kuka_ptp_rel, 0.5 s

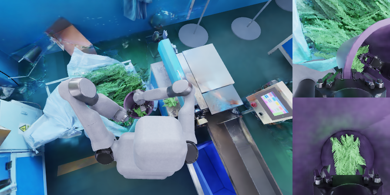R joints -150 -86 82 91 -19 21 -48, 364 58 615, 0 1 -100, -41 91 0, 69. L joints 107 72 -43 -141 130 -19 6, 271 132 731, 21 -16 -97, 79 -55 26, 18. Camera 26 12 1898, 33 0 -95, 2 -100 1

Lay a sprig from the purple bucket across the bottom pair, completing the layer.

R: PTP_REL {A1 -3.88, A2 1.53, A3 2.25, A4 -0.54, A5 -3.27, A6 0.34, A7 -2.25}
R: GRIP(28.4)
L: GRIP(0.0)
